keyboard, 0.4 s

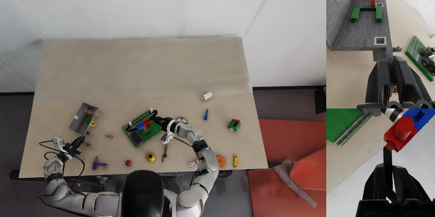R -34 985 355, -79 35 50, -58 -70 -42, 10. L -375 1018 267, 51 29 81, 76 -59 -27, 8. Camera 1092, 1 92 38, 100 -1 0

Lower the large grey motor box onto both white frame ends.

R> x10 L> r1 w1 x8
